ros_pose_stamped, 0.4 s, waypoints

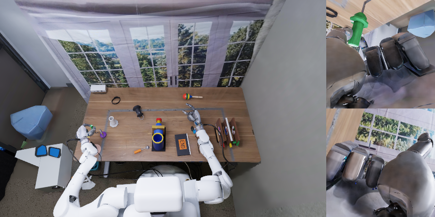R 642 -211 191, 47 87 15, -83 37 43, 95, tips -59 -116 225, -58 -230 224, -17 -149 123, 4 -150 118, 19 -160 112. L 544 496 194, 58 -23 -78, 38 93 0, 15, tips -64 148 221, -66 174 223, -35 144 125, -13 145 122, 3 153 113. Camera -113 -18 1442, 53 -2 -85, -7 -100 -2
right_pose: {position: {x: 0.6418, y: -0.2111, z: 0.1908}, orientation: {x: -0.201, y: 0.618, z: 0.525, w: 0.549}}
right_gripper: {position: 0.0950}
right_thumb: {thumb_x: -0.0594, thumb_y: -0.1155, thumb_z: 0.2247}
right_index: {index_x: -0.0580, index_y: -0.2302, index_z: 0.2239}
right_middle: {middle_x: -0.0168, middle_y: -0.1489, middle_z: 0.1231}
right_ring: {ring_x: 0.0038, ring_y: -0.1498, ring_z: 0.1178}
right_little: {little_x: 0.0188, little_y: -0.1601, little_z: 0.1117}
left_pose: {position: {x: 0.5438, y: 0.4956, z: 0.1938}, orientation: {x: 0.181, y: 0.927, z: -0.062, w: 0.324}}
left_gripper: {position: 0.0148}
left_thumb: {thumb_x: -0.0637, thumb_y: 0.1484, thumb_z: 0.2205}
left_index: {index_x: -0.0662, index_y: 0.1742, index_z: 0.2227}
left_middle: {middle_x: -0.0346, middle_y: 0.1444, middle_z: 0.1246}
left_ring: {ring_x: -0.0127, ring_y: 0.1450, ring_z: 0.1220}
left_little: {little_x: 0.0033, little_y: 0.1527, little_z: 0.1134}

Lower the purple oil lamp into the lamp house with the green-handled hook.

left_pose: {position: {x: 0.5510, y: 0.4794, z: 0.1937}, orientation: {x: 0.181, y: 0.926, z: -0.061, w: 0.324}}
left_gripper: {position: 0.0000}
left_index: {index_x: -0.0661, index_y: 0.1741, index_z: 0.2226}
